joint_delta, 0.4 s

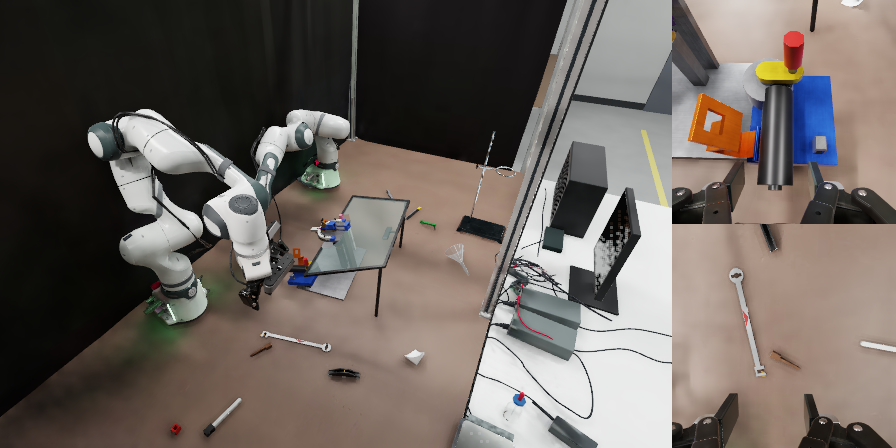R joints -20 -26 16 -144 10 116 -14, 394 -538 283, -4 5 -100, 4 -100 -6, 57. L joints -96 68 19 -54 32 111 -112, 243 -211 79, 73 13 -68, 18 -98 1, 57. Camera 954 -1103 1122, -39 70 -60, 88 48 0

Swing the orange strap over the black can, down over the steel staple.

R500500500500500500500499 L483485501497498479500499
